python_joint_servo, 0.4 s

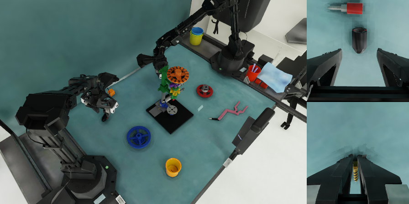R joints -31 22 16 0 53 1, 207 -127 12, -1 -2 -100, 85 -53 0, 4. L joints 43 -1 38 0 53 19, 199 254 58, 0 0 -100, -91 -41 0, 45. Camera -332 450 824, 43 -42 -80, -69 -72 0
right.servo_j([-0.545, 0.383, 0.280, -0.001, 0.933, 0.014])
right.gripper.move(0.004)
left.servo_j([0.758, -0.020, 0.670, -0.003, 0.922, 0.334])
left.gripper.move(0.045)

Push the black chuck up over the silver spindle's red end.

right.gripper.move(0.000)
left.servo_j([0.756, 0.011, 0.693, -0.002, 0.858, 0.341])
left.gripper.move(0.046)
